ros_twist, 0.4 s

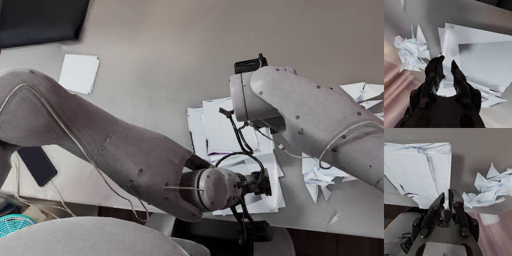R 330 -168 96, 0 0 -100, 22 -98 0, 9. L 194 -165 47, 11 -46 -88, -22 86 -47, 15. Camera 194 -182 856, 14 24 -96, 9 -97 -23

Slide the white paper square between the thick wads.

right_twist: {linear: {x: 0.000, y: 0.000, z: 0.000}, angular: {x: 0.00, y: 0.00, z: 0.00}}
right_gripper: {position: 0.000}
left_twist: {linear: {x: -0.002, y: 0.045, z: 0.008}, angular: {x: 0.63, y: 0.24, z: 0.33}}
left_gripper: {position: 0.022}
